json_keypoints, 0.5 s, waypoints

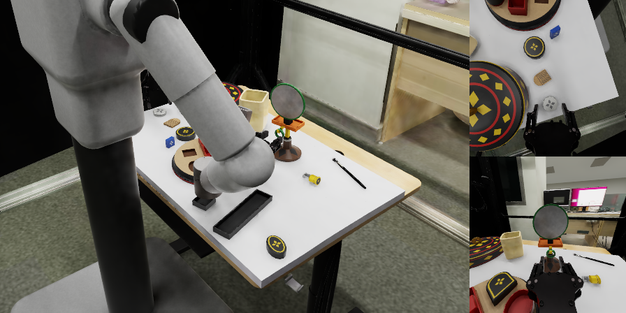R 417 -98 93, 97 24 -5, 24 -97 -2, 38. L 332 354 42, -10 -32 -94, -96 29 0, 62. Camera -359 -932 783, 51 66 -55, 79 -61 0
{"right": {"points": [300.3, -127.1, 98.9, 409.8, -70.2, 93.8, 423.6, -126.7, 92.9]}, "left": {"points": [344.0, 392.2, 154.9, 292.8, 365.5, 42.1, 370.8, 341.7, 41.8]}}

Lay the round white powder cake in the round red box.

{"right": {"points": [300.1, -127.2, 99.0, 409.6, -70.4, 93.8, 423.4, -126.8, 93.0]}, "left": {"points": [342.9, 393.4, 131.3, 291.2, 366.7, 18.7, 369.6, 342.8, 18.2]}}
